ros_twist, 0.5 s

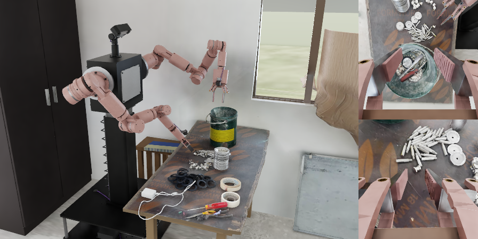R 349 132 53, 47 40 -79, 65 -76 0, 30. L 469 297 316, 1 -26 -97, -100 -1 0, 53. Camera 939 -1676 929, -32 88 -34, 94 34 0

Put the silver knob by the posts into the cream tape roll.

right_twist: {linear: {x: 0.011, y: 0.006, z: -0.013}, angular: {x: 0.01, y: 0.00, z: 0.00}}
right_gripper: {position: 0.031}
left_twist: {linear: {x: 0.000, y: 0.000, z: 0.000}, angular: {x: 0.00, y: 0.00, z: 0.00}}
left_gripper: {position: 0.054}
